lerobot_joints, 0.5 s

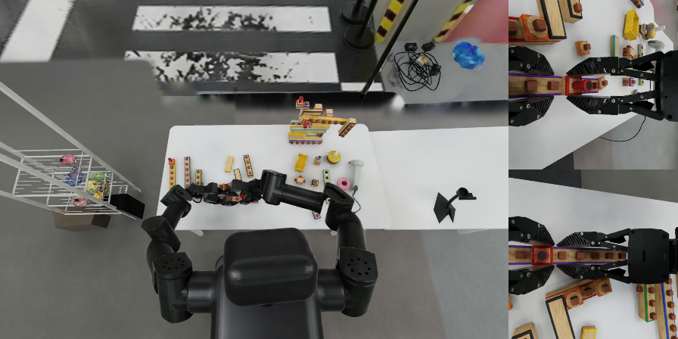R joints -55 -16 83 -87 -26 53 28, 394 85 67, 3 43 -90, 100 -5 1, 30. L joints -37 31 -65 -37 22 -35 -60, 396 122 32, -4 -82 -56, -100 6 -1, 31. Camera 47 22 1337, 37 0 -93, -2 -100 -1
{"right_j1.pos": -55.3, "right_j2.pos": -16.5, "right_j3.pos": 83.3, "right_j4.pos": -86.8, "right_j5.pos": -25.7, "right_j6.pos": 52.6, "right_j7.pos": 27.5, "right_grip.pos": 29, "left_j1.pos": -37.4, "left_j2.pos": 31.1, "left_j3.pos": -64.6, "left_j4.pos": -36.8, "left_j5.pos": 21.5, "left_j6.pos": -34.7, "left_j7.pos": -60.0, "left_grip.pos": 29}

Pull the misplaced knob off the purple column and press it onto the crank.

{"right_j1.pos": -55.6, "right_j2.pos": -16.3, "right_j3.pos": 82.9, "right_j4.pos": -87.3, "right_j5.pos": -26.1, "right_j6.pos": 52.0, "right_j7.pos": 28.0, "right_grip.pos": 0, "left_j1.pos": -37.2, "left_j2.pos": 31.4, "left_j3.pos": -64.8, "left_j4.pos": -36.1, "left_j5.pos": 20.8, "left_j6.pos": -34.0, "left_j7.pos": -59.5, "left_grip.pos": 0}
